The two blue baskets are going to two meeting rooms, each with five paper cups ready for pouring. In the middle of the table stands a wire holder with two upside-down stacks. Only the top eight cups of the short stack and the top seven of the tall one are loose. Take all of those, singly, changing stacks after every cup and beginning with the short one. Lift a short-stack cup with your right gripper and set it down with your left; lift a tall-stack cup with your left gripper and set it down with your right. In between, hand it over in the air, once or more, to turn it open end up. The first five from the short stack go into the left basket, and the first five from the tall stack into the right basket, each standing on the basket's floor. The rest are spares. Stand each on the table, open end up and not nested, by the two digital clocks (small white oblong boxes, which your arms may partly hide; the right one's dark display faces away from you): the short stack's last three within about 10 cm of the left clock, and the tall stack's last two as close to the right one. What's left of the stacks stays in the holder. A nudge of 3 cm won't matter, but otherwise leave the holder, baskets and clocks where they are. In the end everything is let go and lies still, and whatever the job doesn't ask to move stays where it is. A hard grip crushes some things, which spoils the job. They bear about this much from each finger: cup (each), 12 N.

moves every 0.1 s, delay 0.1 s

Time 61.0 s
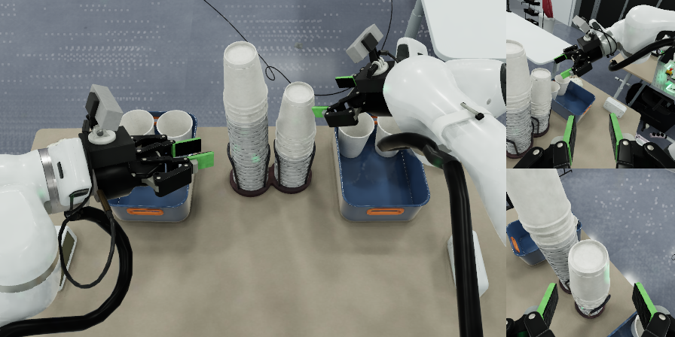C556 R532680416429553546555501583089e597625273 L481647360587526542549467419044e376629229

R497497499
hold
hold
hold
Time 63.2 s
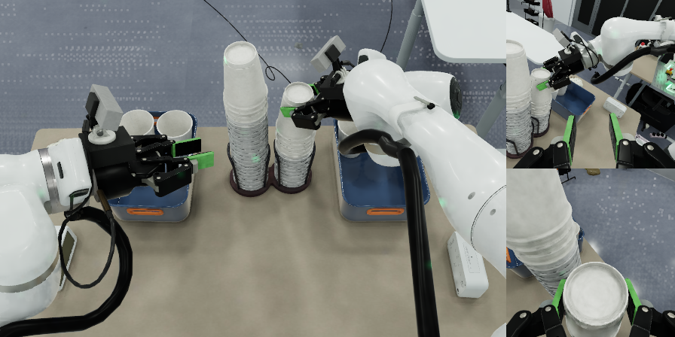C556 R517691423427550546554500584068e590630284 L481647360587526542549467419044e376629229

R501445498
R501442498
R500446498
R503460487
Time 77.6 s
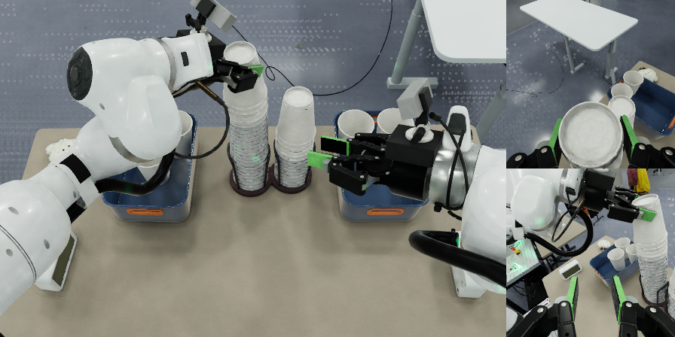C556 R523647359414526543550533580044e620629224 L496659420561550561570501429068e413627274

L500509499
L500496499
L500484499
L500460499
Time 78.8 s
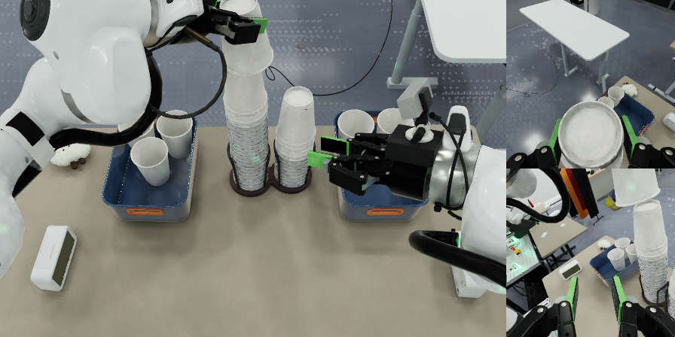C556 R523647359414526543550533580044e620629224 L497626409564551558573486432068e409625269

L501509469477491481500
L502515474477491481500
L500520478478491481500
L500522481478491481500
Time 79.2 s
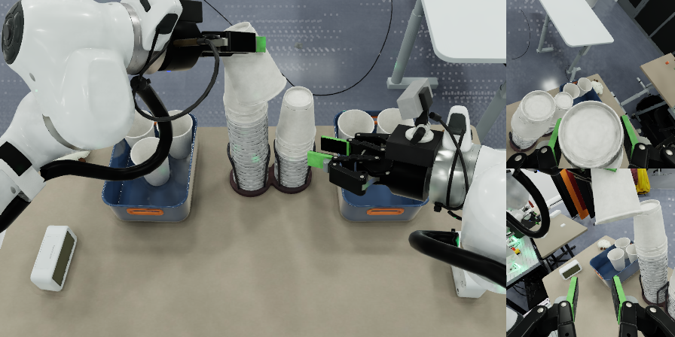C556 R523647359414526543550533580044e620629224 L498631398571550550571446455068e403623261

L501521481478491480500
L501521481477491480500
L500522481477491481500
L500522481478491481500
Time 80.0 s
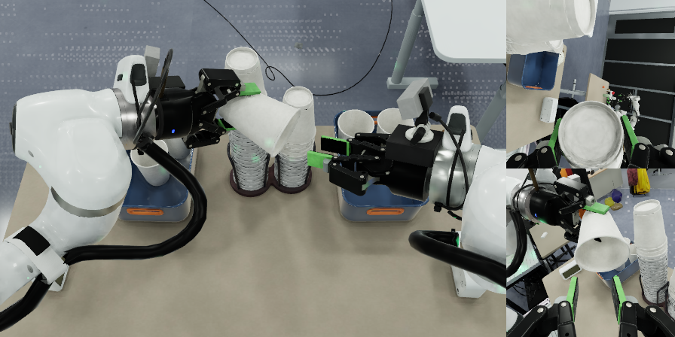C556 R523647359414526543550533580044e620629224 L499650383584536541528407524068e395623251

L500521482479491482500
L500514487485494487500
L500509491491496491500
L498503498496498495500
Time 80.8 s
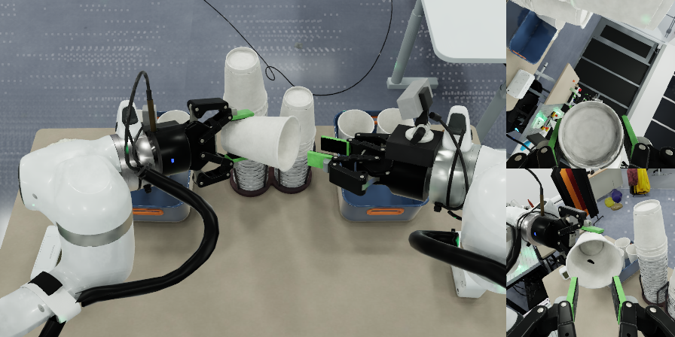C556 R523647359414526543550533580044e620629224 L499657376587525542500414551068e391623248

hold
R488504506499499501500
R477507512499497501500
R469510517
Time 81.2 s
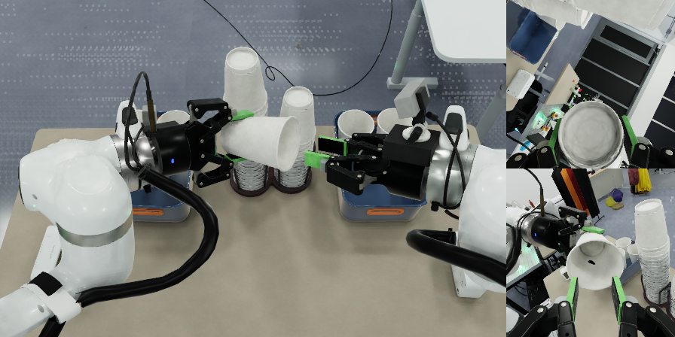C556 R520648360413526542549534580044e619628226 L499657376587525543500414551068e391623248

R471508517
R483503508501501500512
R493500502501500500512
R497499502500500500511
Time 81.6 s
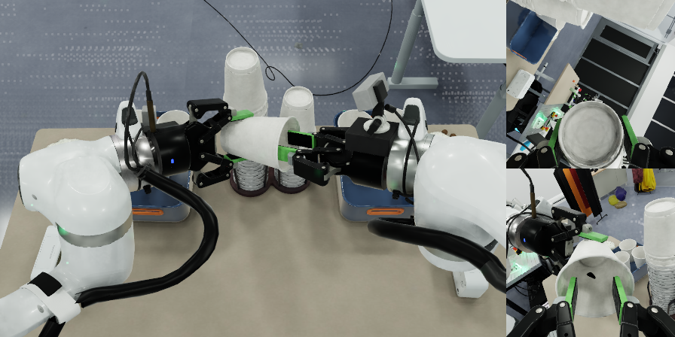C556 R510652366413527540548534581051e614625236 L499657376587525543500414551068e391623248

R493501503
R489503506
R487504506
R491502503 L503499498
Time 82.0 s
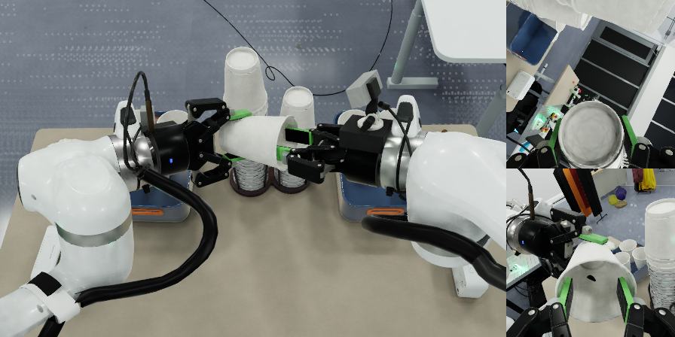C556 R508652367413527540548534581057e613624237 L498658376586526543500414552068e391623248

R494502501 L505499497
R497501499 L506498496
R497501499 L505498496
R497501499 L505498496
R497501499 L505498496
R497501499 L505499496
R497501499 L505499496
R497501499 L505499496
R497501499 L505499497
R497501499 L505499497
R497501499 L505499497
R497501499 L505499497
R498500499 L504498496500501500521
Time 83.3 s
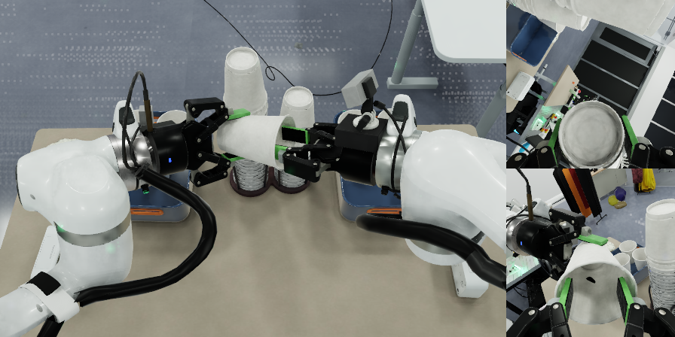C556 R507652368413527541548534581057e612624239 L498658377586526544499414552068e391623248

R499500498 L502498495500501500521
R515497493 L491495491500501500519
R533494489499499499500 L475495491500500501510
R544503496495495492500 L472493488
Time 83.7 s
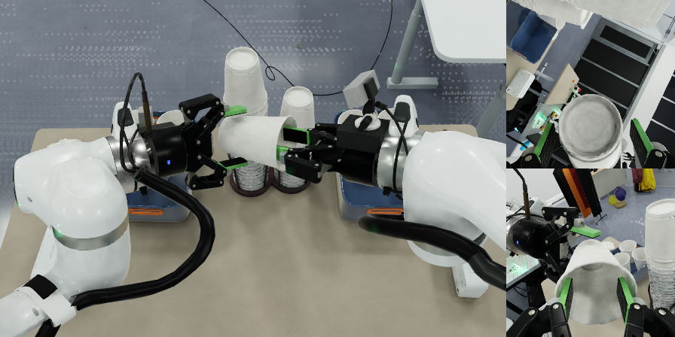C556 R510652367413527540548534581057e612624238 L496656374587525543500414551089e389623246

R543515509491492486500 L477495489
R540530530487492479500 L485498493501500501500
R539533538486492476500 L487498495502501502500
R539535540486495474500 L491497494510503505500
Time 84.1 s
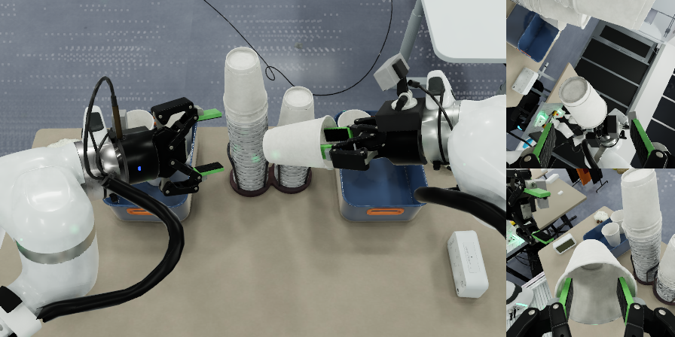C556 R527660372418551527547534581057e612624241 L488654370587525543501413550089e383625239

R538533539488498474500 L492497495517505509500
R538534538490502475500 L495498494523507511460
R538534537490505475500 L495498494526508513460
R539535538491509476500 L495497494527508513460
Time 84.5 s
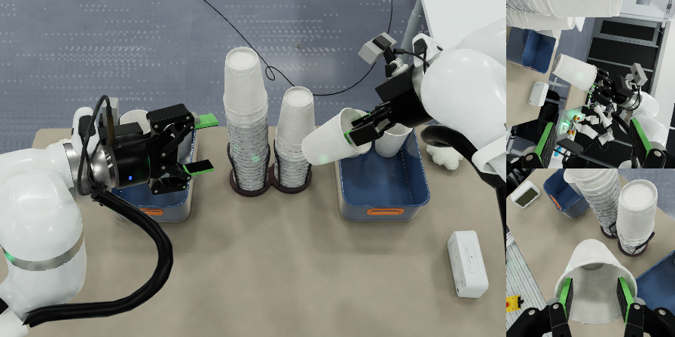C556 R543676389443581515558528576057e603623263 L485652368587526542517404523082e380626236

R539535539491511477500 L495497494527508513467
R538535538490515478500 L495497494527508513476
R539535538489518478500 L495498494527508513486
R536531537490520480500 L495497494527508513495
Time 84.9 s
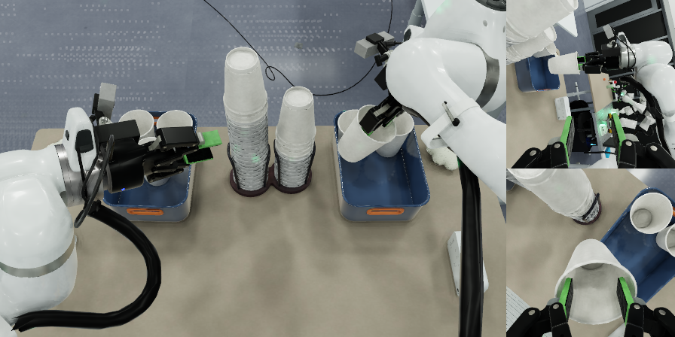C556 R560692405475596509579515560057e596629282 L484650365587526542536409481046e378627234

R533529535490521483500 L496497495528507513500
R525519525493516488500 L496497495528507513500
R516511517495511492500 L496498494527508513500
R507500506498505496500 L495497494526508513500
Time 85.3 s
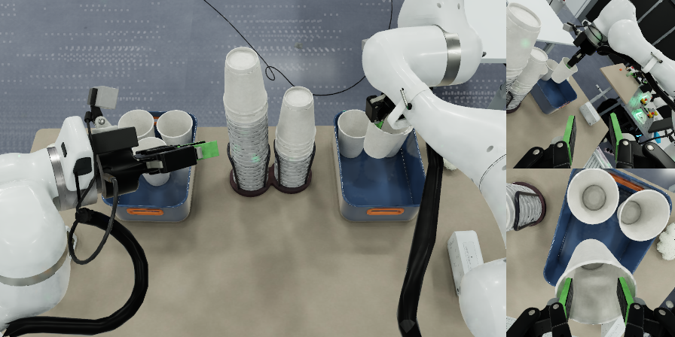C556 R571705418498600500593502536057e591639300 L483648362587525542548434442044e375628232

R504497501 L495497495525507512500
R501498500 L497498496519505509500
R501499499 L498500498512503506500
R502499499 L498500500506502503500
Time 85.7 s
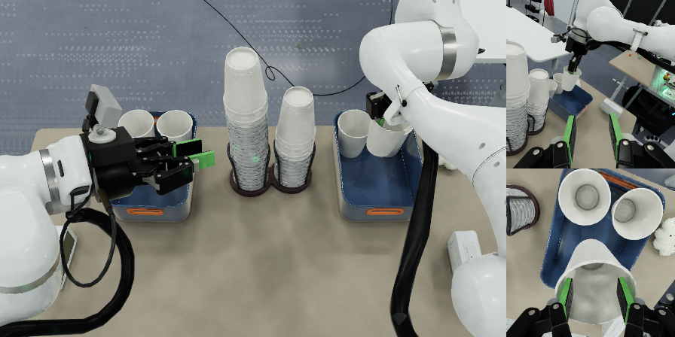C556 R572705419500600499594500534057e590642303 L482647360587525542549463421044e372629231

R502499499
hold
hold
hold
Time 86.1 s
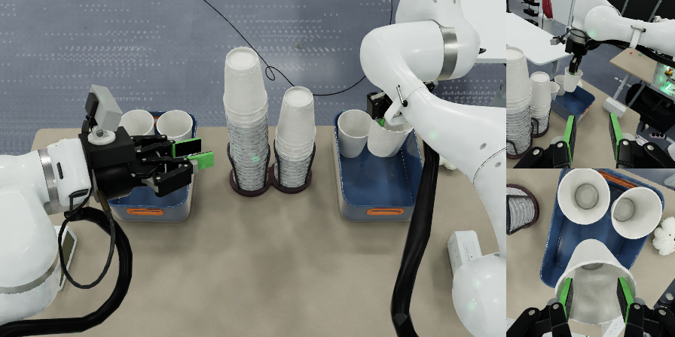C556 R572705418500600499594500534057e590641303 L481647360587525542549467419044e372630231

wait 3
R501515500501500498500
R502530500501500496500
R501548500501500496500
R500553501
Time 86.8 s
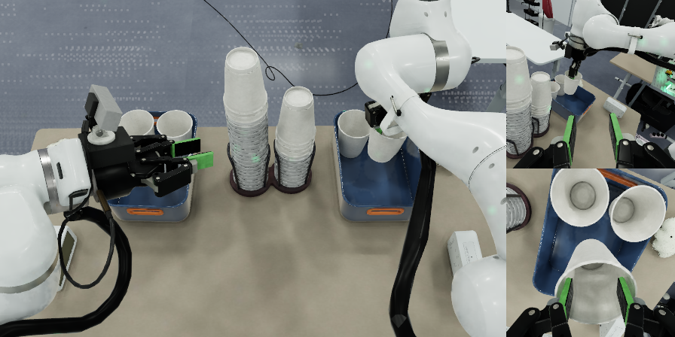C556 R573713418504600500594496534057e589641302 L481647360587525542549467419044e372630231

R501549502
R500543502
R498528501
R499520500
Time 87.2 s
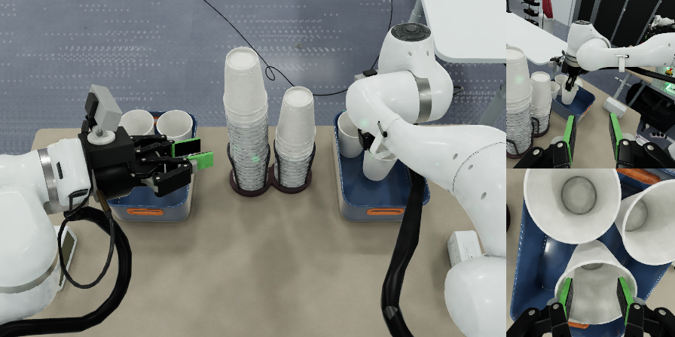C556 R573732419505600500594495534057e588643304 L481647360587525542549467419044e372630231

R499509500
R499505501
R499501501500500500487
R499501501500501500487
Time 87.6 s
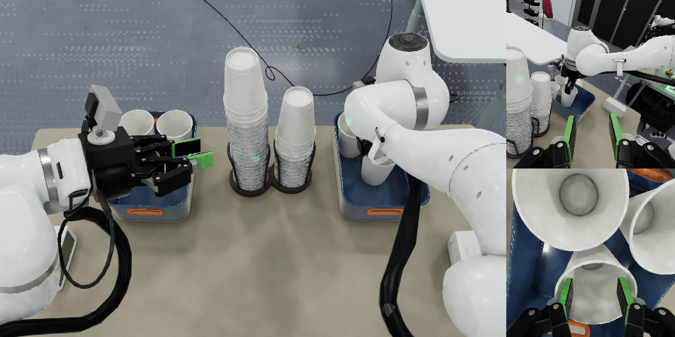C556 R573736418505600501594495534056e588643304 L481647360587525542549467419044e372630231

R499501501500501500489
hold
hold
R500500500
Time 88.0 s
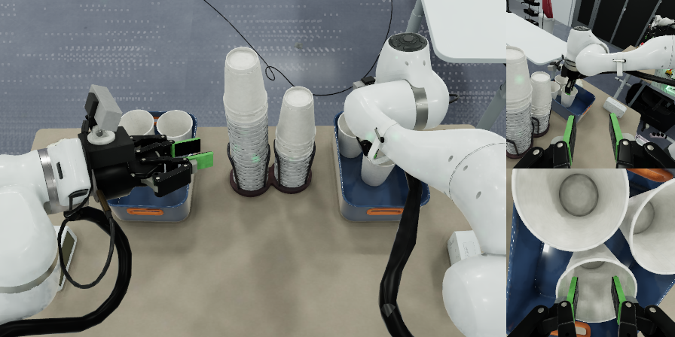C556 R573736418505600501594495533044e588643304 L481647360587525542549467419044e372630231

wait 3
R498478500501499501500
R497456500502498502500
R486445497507494507500
R477454495512490511500
R467466495518486516540
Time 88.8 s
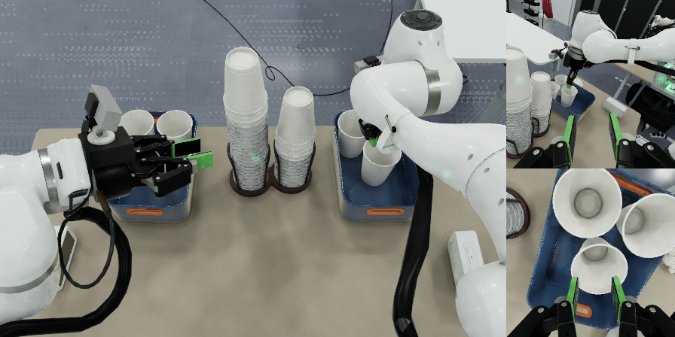C556 R569719419498600508592498539044e590638298 L481647360587525542549467419044e372630231

R464467494521484518540
R463465494522484519540
R462466493521484519533
R461466495521483519523
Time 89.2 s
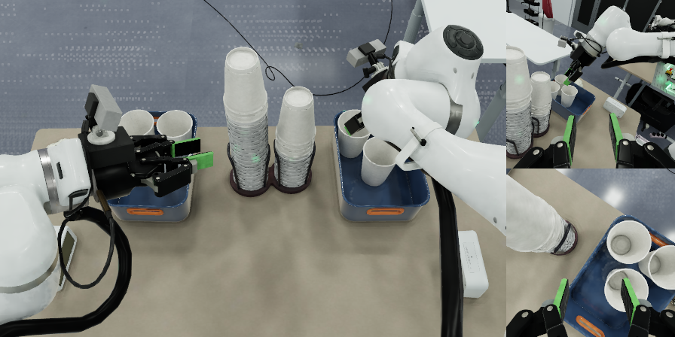C556 R553703417469589533580506560071e595628282 L481647360587525542549467419044e372630231

R462465495521483519514
R463465495521484519500
R463465495520485518500
R474475497515489514500
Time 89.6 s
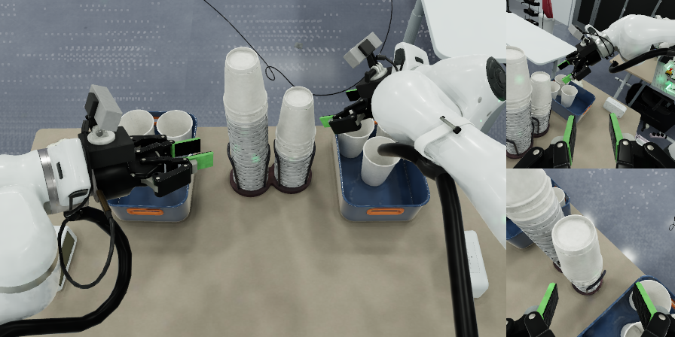C556 R537688415438564545561504579089e597626274 L481647360587525542549467419044e372630231

R483483498510492509500
R494494499505496504500
R498497500
hold
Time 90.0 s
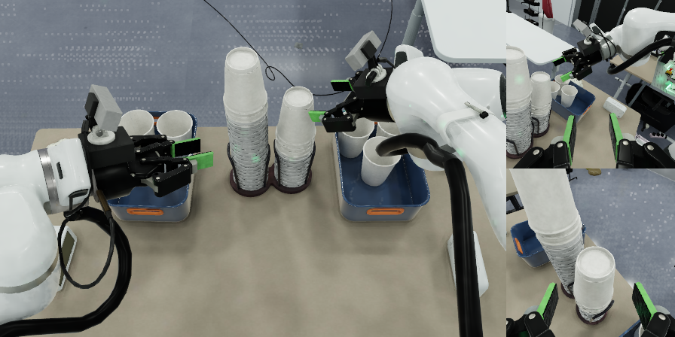C556 R530681415427550546553500585089e597625273 L481647360587525542549467419044e372630231

hold
R489508507
R478516515
R470522521
R472520522
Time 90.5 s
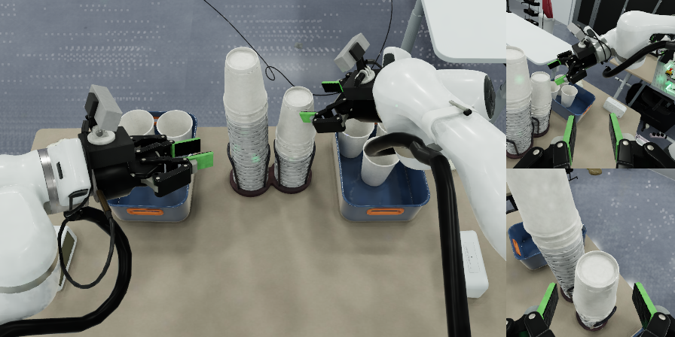C556 R524686418427551545553500585089e595627277 L481647360587525542549467419044e372630231

R483511513500500501478
R491506508500500500478
R498506502501501500481
R499508501501501500492
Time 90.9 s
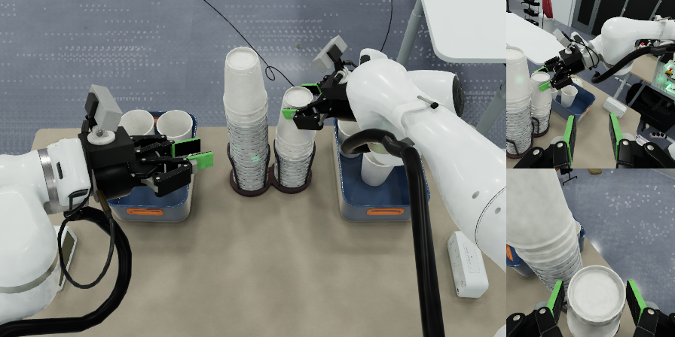C556 R518691423427551545553501585072e591630284 L481647360587525542549467419044e372630231

R499513500
R500514501
R501509501
R501507500
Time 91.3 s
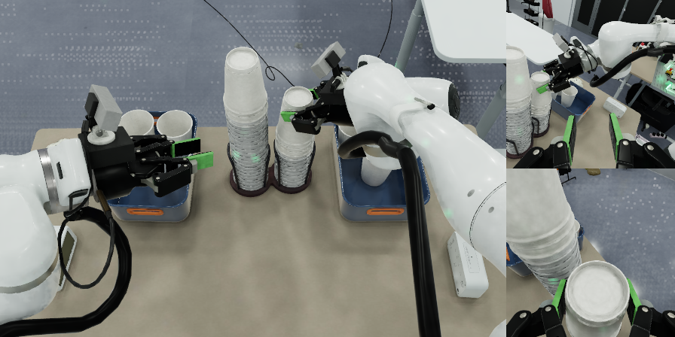C556 R517694423427550546553500584068e591630285 L481647360587525542549467419044e372630231

R501494499
R501482500
R501459500
R501445499
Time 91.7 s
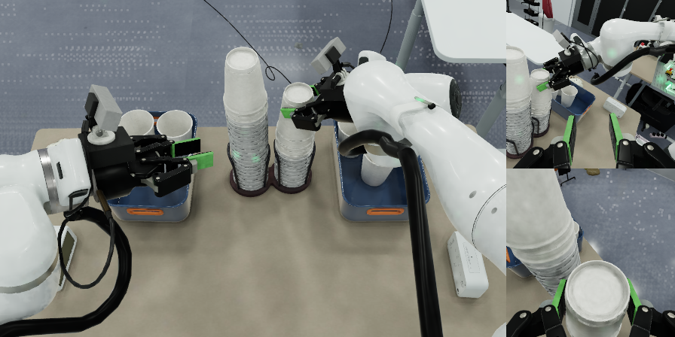C556 R517689423427550547554500584068e591630284 L481647360587525542549467419044e372630231

R502443497
R501447497
R503461487
R506472477
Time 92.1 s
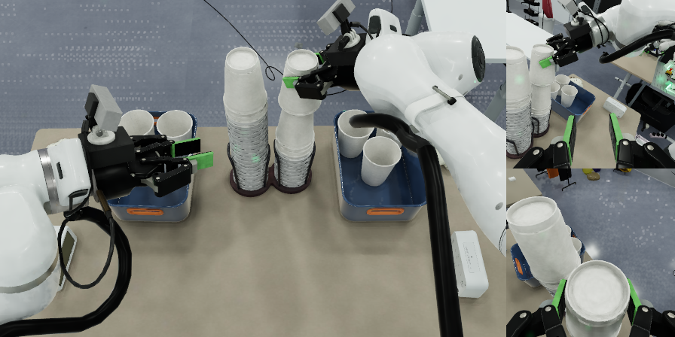C556 R518666422427550547554500584068e594627278 L481647360587525542549467419044e372630231

R509490460488505507500
R510499451478510515500
R505503457475510517500
R498500468476511517500
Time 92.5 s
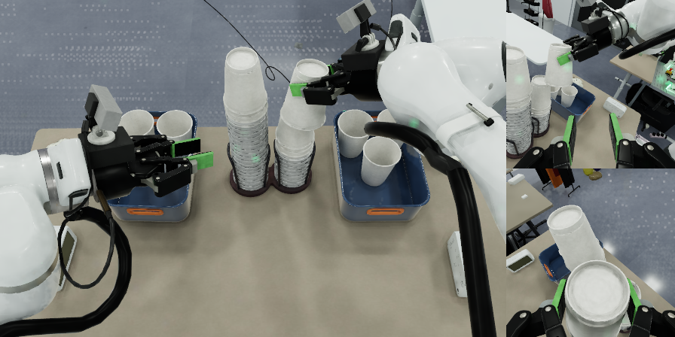C556 R520661409425549544559520579068e598624267 L481647360587525542549467419044e372630231

R491498479476511517500
R489498481476512517500
R489497480475511517500
R490497480476511517500
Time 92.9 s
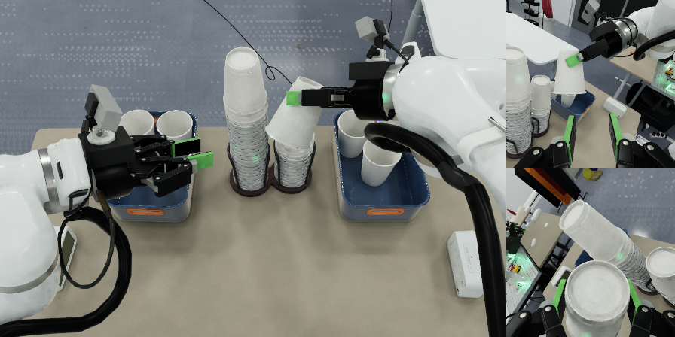C556 R517661397419544539559565549068e600623260 L481647360587525542549467419044e372630231

R490498480476511518500
R490498480476512518500
R489497480476512517500
R489497481476512517500
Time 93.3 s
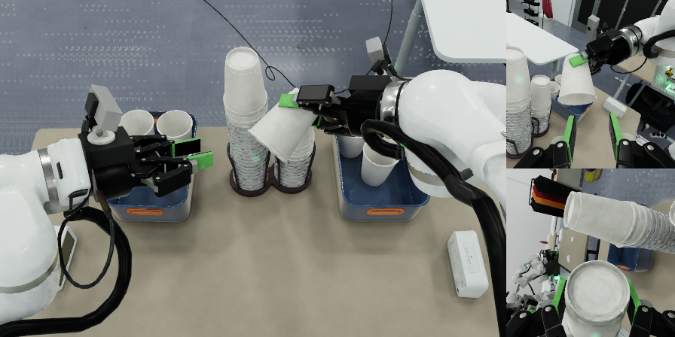C556 R513659389415537538544589510068e602622255 L481647360587525542549467419044e372630231

R489497481475511517500
R490498481475511517500
R491497481477511517500
R491497481478512516500
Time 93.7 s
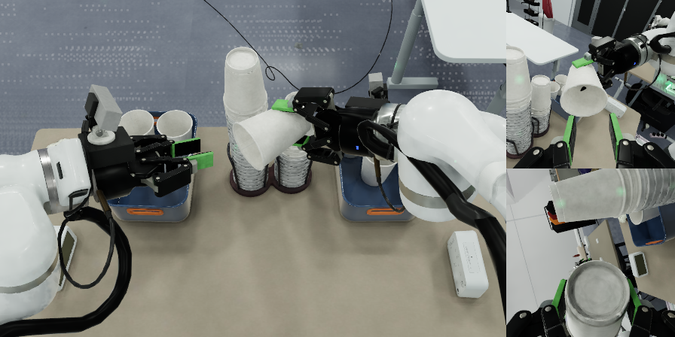C556 R508658381413530540518593469068e603622249 L481647360587525542549467419044e372630231

R493498486483508512500
R495498491489505508500
R499500498495503504500
hold
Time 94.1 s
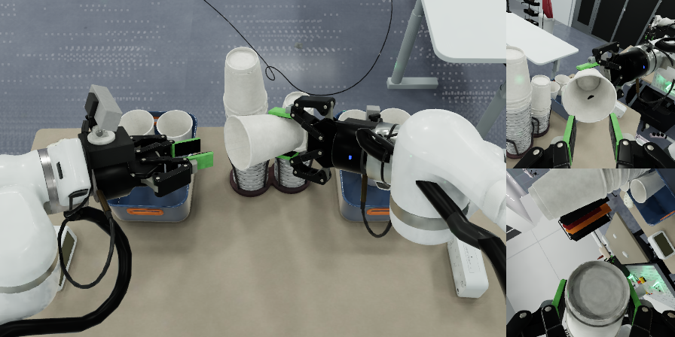C556 R505657376413526543500586448068e605623245 L481647360587525542549467419044e372630231

hold
hold
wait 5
L515506509499499502500
L530511518498498504500
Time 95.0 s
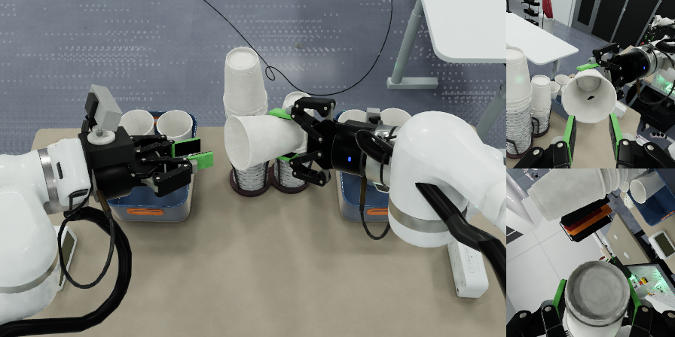C556 R505657376414526543500585448068e605623245 L482647360587526542549467419044e373629232

L537512522499498504500
L531507517
L513502507500500499513
L504501502500500499513
